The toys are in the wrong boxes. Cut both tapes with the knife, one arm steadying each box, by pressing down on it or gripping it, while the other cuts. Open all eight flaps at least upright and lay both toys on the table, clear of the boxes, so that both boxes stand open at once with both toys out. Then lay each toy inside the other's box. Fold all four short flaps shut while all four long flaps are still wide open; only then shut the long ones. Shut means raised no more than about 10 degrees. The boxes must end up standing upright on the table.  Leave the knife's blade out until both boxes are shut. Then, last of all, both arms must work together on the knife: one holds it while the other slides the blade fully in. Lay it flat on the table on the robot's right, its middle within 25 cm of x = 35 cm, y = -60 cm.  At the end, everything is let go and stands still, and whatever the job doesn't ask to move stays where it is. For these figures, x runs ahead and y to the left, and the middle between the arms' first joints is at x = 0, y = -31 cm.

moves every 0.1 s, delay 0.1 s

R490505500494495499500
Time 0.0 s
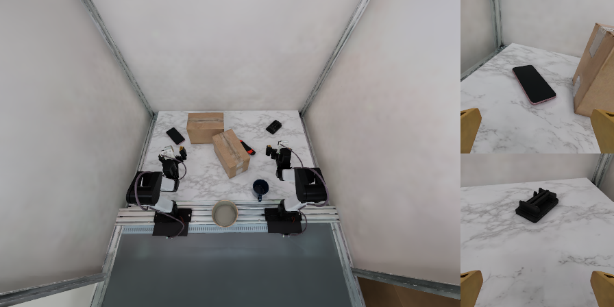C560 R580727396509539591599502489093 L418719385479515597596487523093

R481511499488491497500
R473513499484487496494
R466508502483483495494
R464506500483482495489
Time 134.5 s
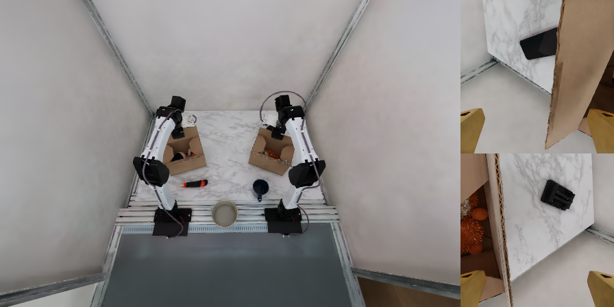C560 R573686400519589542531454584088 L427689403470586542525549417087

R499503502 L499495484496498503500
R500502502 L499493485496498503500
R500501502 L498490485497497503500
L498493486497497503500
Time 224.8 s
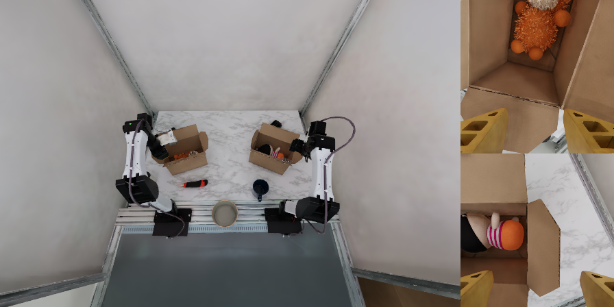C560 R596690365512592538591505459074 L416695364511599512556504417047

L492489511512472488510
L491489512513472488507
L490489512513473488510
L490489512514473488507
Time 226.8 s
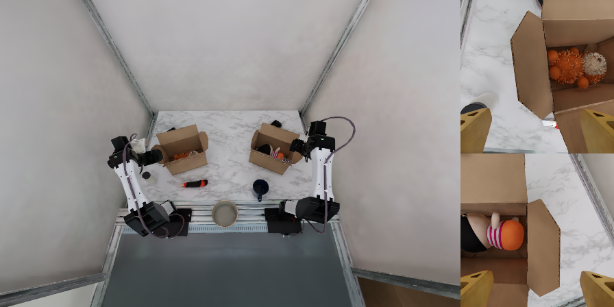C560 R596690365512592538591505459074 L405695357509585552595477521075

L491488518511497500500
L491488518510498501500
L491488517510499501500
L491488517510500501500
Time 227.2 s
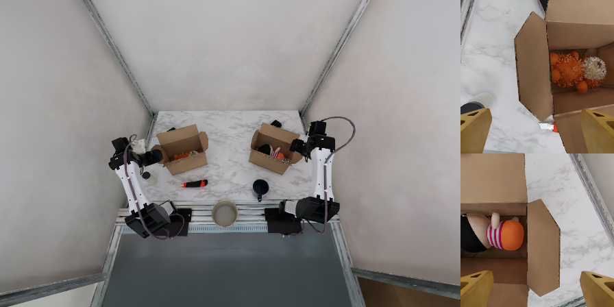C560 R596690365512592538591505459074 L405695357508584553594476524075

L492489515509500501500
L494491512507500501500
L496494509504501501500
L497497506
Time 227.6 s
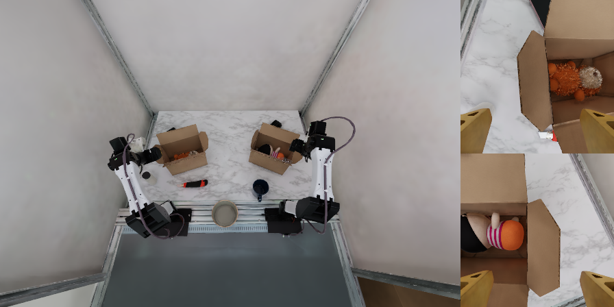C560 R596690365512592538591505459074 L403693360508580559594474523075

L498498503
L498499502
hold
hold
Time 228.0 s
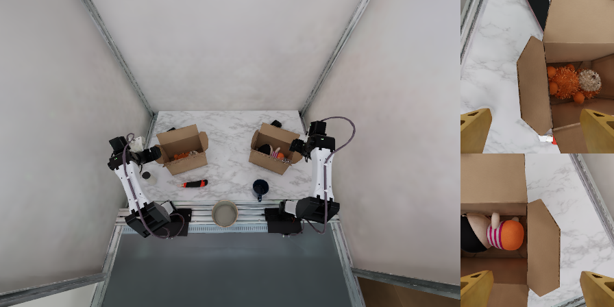C560 R596690365512592538591505459074 L403693361508580560594474522075

L499497500
L499497500
hold
hold
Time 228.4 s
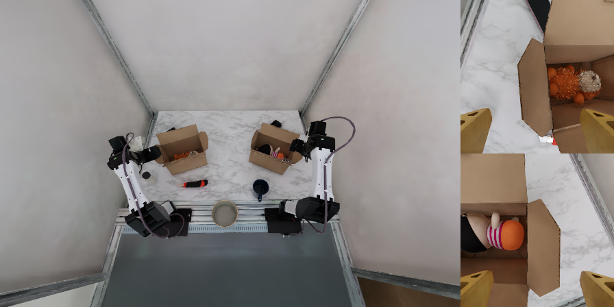C560 R596690365512592538591505459074 L402692361508579560594474522075

L501501499
L501501499
L501501499
R502508503 L501507504500499501500
R504516506 L501513509
R506523508501500499500 L501519514501498501500
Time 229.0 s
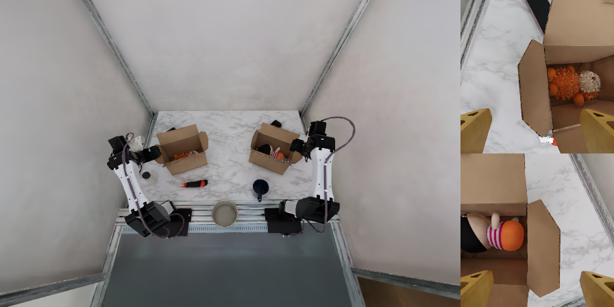C560 R596691365512592538591505459074 L402692362507579561594474522075

R507525510 L501526517
R507524511 L502531515498497500500
R507523511502499499500 L502531514498497500500
R500515511 L506522511498497501500
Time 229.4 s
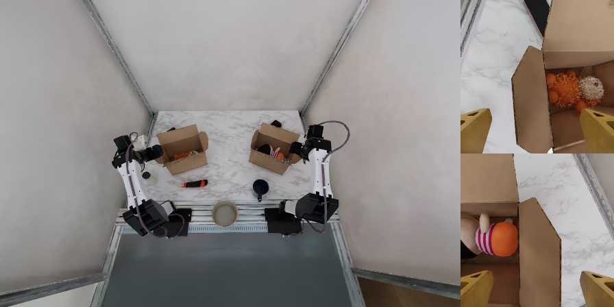C560 R598699367513592536591504458074 L403697366508579561594473522075

R493507511 L509513509499497501500
R488500511 L511505507499497501500
R485499509 L511503505499497501500
R482494509 L512499503498497501500
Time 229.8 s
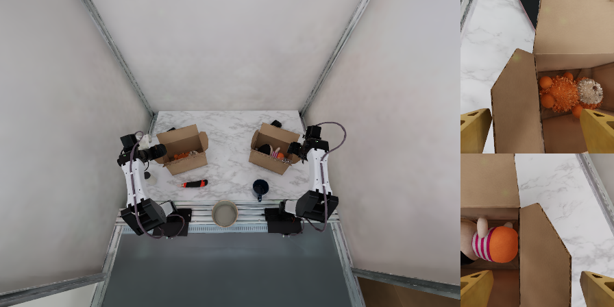C560 R597702369512592537591504460074 L407699369509579561594473522075

R482489510 L514493504499497502500
R480484511502503500500 L517488505499497502500
R478482511502504500500 L521486506499497502500
R476488508501504500500 L523492505498496502500
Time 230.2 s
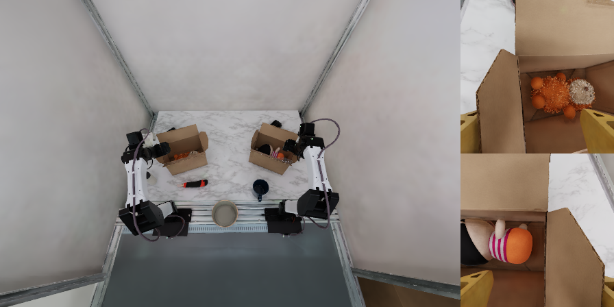C560 R591700373511591539592506462074 L412697371509579561594473521075

R475494507500504499500 L524499505497496502500
R476501506500504499500 L522508504496496502500
R478505507501504499500 L520512505496496502500
R480509509503504499500 L517517506497495503500
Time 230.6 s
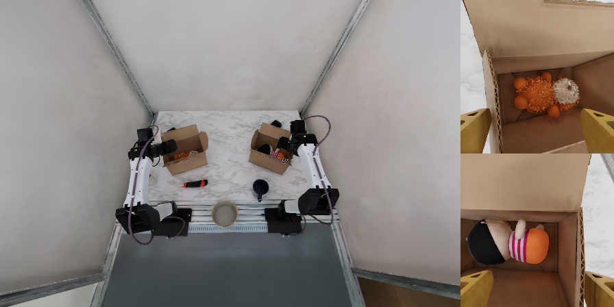C560 R583700376511591540592506462074 L421696373509580559595474519075

R481513512504504499500 L515521507498495503500
R486521510503504499500 L511527506498496503500
R490526507502503499500 L506534505497496503500
R495522504502503499500 L502531503498496503500
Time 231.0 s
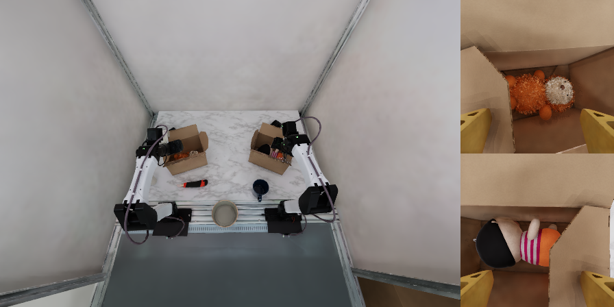C560 R577705378511590541592506462074 L427700375509581558595476520075

R497515504502503499500 L499525502499496503500
R498510503502503499500 L498518502500497503500
R498512500 L498516501500497503500
R498505491496502499500 L498507495497497503500
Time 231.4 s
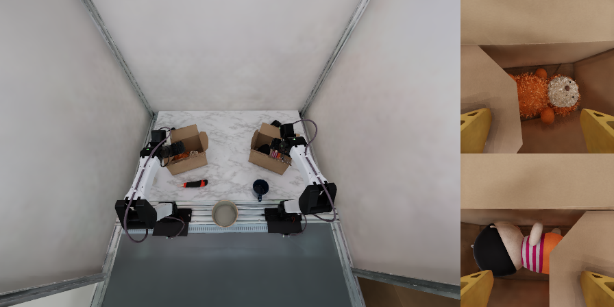C560 R577707380512589544592507460074 L428705376508582557595476521075

R498496482492501499500 L498499488494498503500
R497484486495501500500 L499485491497498503500
R496471492498501500500 L499471497500498502500
R496473498 L499478499501498502500
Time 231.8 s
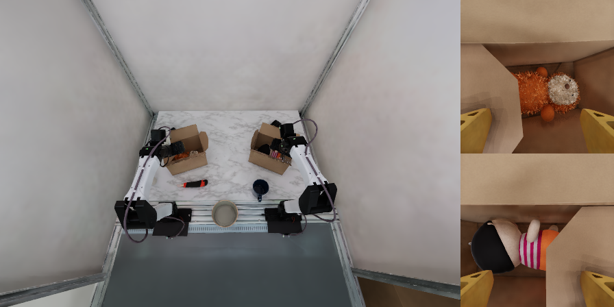C560 R577706379513590542591506460074 L428702375507582556595477522075

R496483497 L499491496499498502500
R497496493 L499505493497498502500
R497499492497501500500 L499507492496498502500
R497498494 L499506494497498502500
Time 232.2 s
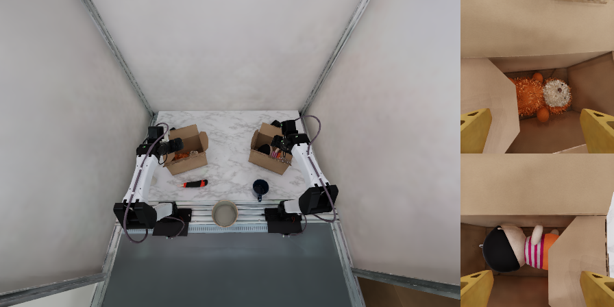C560 R577701380513589544591507460074 L428697376507581559595476521075

R496498494 L499505494497498502500
R497497496 L499505495498498502500
R499497498 L499504497
R501497499 L499503498
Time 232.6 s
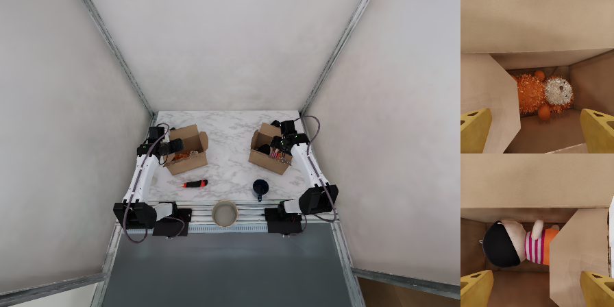C560 R576701378512590543591507460074 L428697375506582557595478523075

L499503498
L499503498
L500503498
L500502498
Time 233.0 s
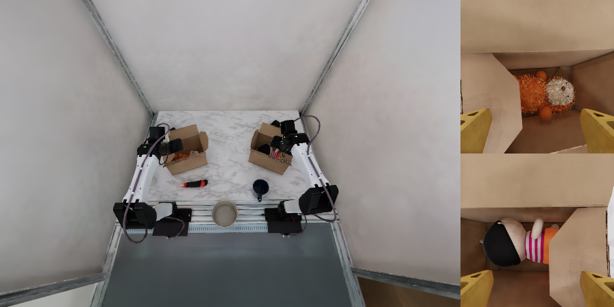C560 R576700378512590542591507459074 L427698375504582557595479524075

hold
hold
hold
hold
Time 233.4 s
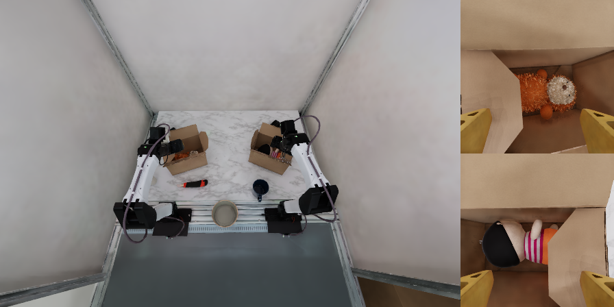C560 R576700378513590542591506459074 L427698375504583556595479524075

hold
hold
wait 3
R487493507498497503500 L512495503498497502500
R475487513495494506500 L524491506496493504500
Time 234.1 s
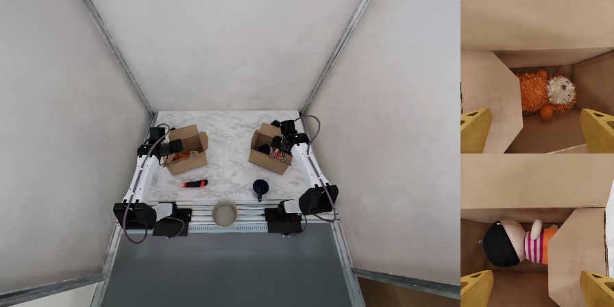C560 R576700378513590542591506459074 L427698374504582556595479524075

R465483519492492509500 L532486509495490506500
R460488517489491511500 L531483513495486507500
R458493510486491512500 L527485511494483508500
R457494507485491513500 L526487507493483509500
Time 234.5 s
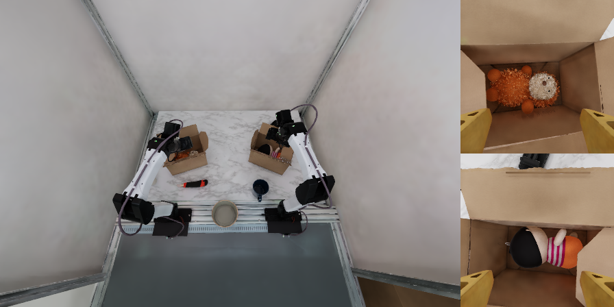C560 R567692386505591542593511466074 L440694377499585553595484527075

R458494509488492513500 L526488506494484509500
R459494511491492514500 L527489505495486510500
R460495513493492514500 L527489505496487510500
R470499507494494511500 L516494503496489509500
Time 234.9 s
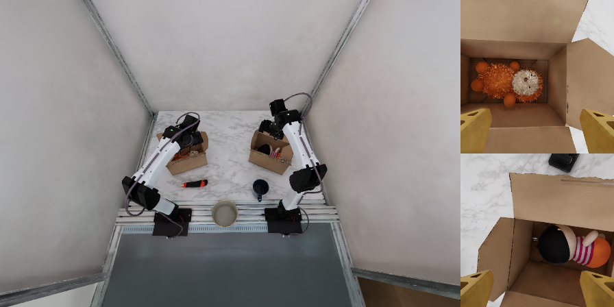C560 R555687393493592538595518473074 L453690379490587548593491536075

R474509506495495509500 L516496506499491507500
R475517506495495507500 L519498509501493506500
R472521511496495507500 L531496515504495505500
R476519512496496506500 L524498513504496505500
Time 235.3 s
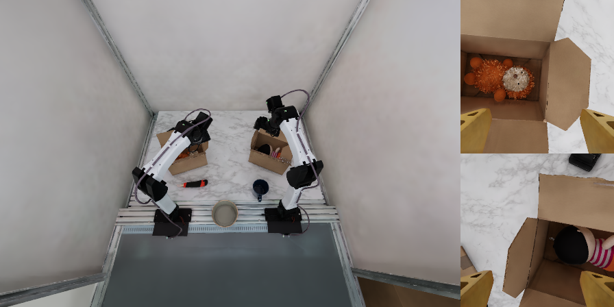C560 R549686395486592536595524477074 L461688381484587548591494541075

R481523514498497506500 L519511511501498507500
R485526514499498505500 L514522510499499509500
R486532514499499505500 L509527515499500508500
R486538512497499504500 L504529519500500506500
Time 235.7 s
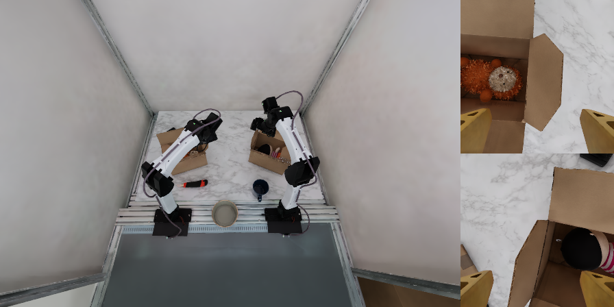C560 R545691398484593534595524479074 L469691383482586548591497540075

R491531509498499504500 L496529521501499504500
R496523505499499504500 L493532520500499505500
R501518502499499504500 L488524517501499505500
R505513499499499504500 L486516513501500504500
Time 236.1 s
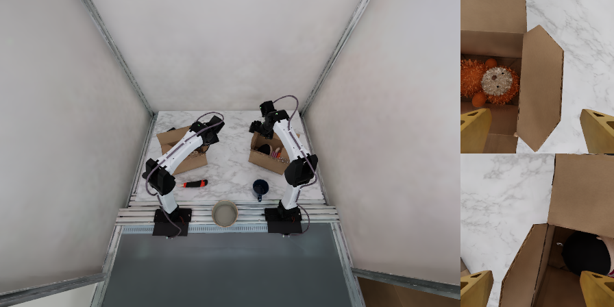C560 R545699398484593532595524479074 L469698386480586547591499540075

R510505497500499504500 L485509508501500504500
R515499494500499504500 L484501506502500503500
R521496492500499503500 L481492503503500501500
R524497489499499502500 L479485501503501501500
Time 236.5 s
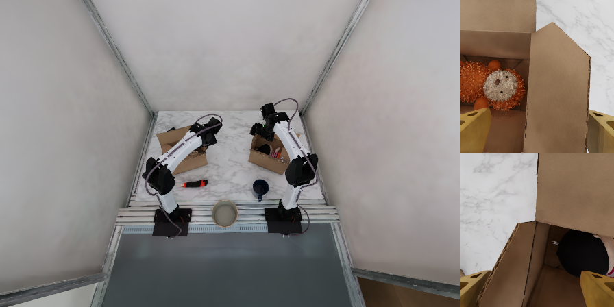C560 R547702397484594530595523477075 L465703386478587545591502541075

R524504486498499501500 L475483498503501500500
R524510483496499500500 L474486496502502500500
R521516483494499500500 L472495494
R519518486494499500500 L473500495500503500500
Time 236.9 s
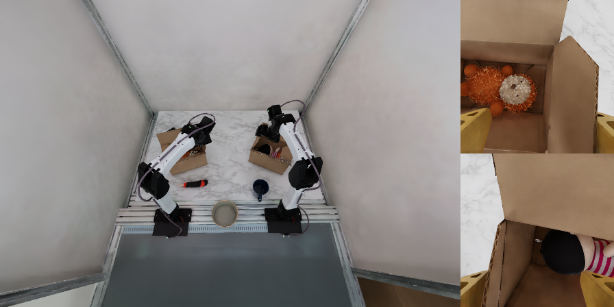C560 R555703395486595529594521475075 L458699385478585547591501541075

R515522489494500499500 L476506498501504499500
R512525490494500499500 L479509500502505498500
R507520493496500500500 L482513502502505498500
R506516497 L485515504503505497500
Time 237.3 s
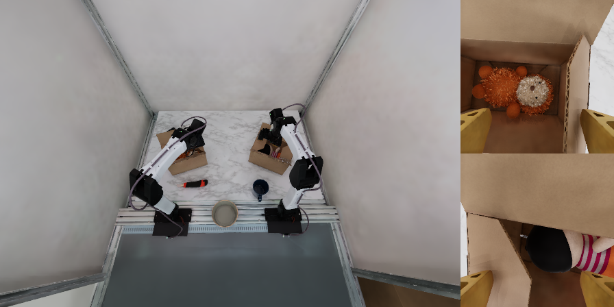C560 R558709391488597523595518473075 L449701382479586547592501539075

R505512499 L490518504502505498500
R505512500 L493521503501505498500
R506503493497499500500 L498515505501505498500
R507494486493499500500 L500510507502504498500
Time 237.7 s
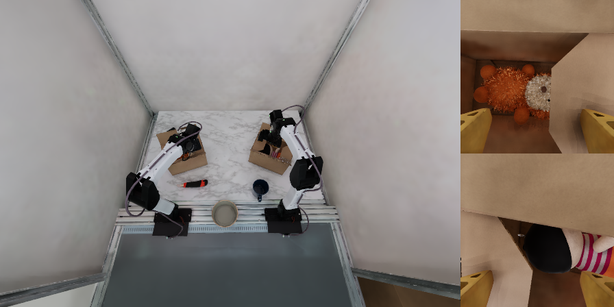C560 R559710391488597523595518473075 L445708380481587546593500537075

R507482492496499500500 L501504508503503498500
R506471499500500501500 L501502508503502498500
R505478502 L501500507503501499500
R505492498 L499491501500501500500
